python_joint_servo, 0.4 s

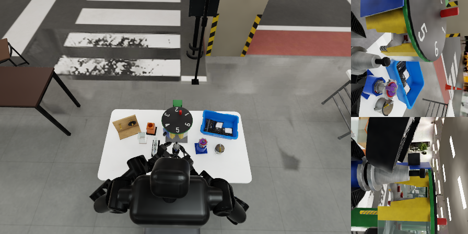R joints 10 -32 42 -105 -13 -17 -12, 384 -23 199, 84 54 0, 54 -84 0, 36. L joints 1 37 -34 -144 36 48 17, 367 -15 254, 67 -61 -42, -67 -74 1, 68. Camera -106 -16 1473, 51 0 -86, 2 -100 1
right.servo_j([0.181, -0.556, 0.732, -1.834, -0.227, -0.297, -0.211])
right.gripper.move(0.036)
left.servo_j([0.023, 0.649, -0.587, -2.510, 0.627, 0.837, 0.295])
left.gripper.move(0.068)

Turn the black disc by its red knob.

right.servo_j([0.122, -0.593, 0.726, -1.802, -0.307, -0.310, -0.077])
right.gripper.move(0.022)
left.servo_j([-0.003, 0.562, -0.476, -2.638, 0.779, 1.052, 0.440])
left.gripper.move(0.048)
